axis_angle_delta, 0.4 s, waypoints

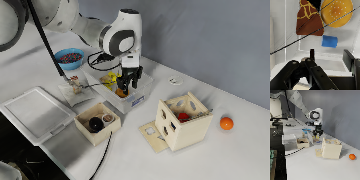R 595 70 83, -1 0 -100, 100 -1 -1, 54. Camera 89 -397 661, 58 50 -64, 65 -76 -1

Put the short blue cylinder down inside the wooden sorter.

position: 0.7 0.2 -5.4; rotation: 0.09 -0.46 -0.89 1.1; gripper: 5.4
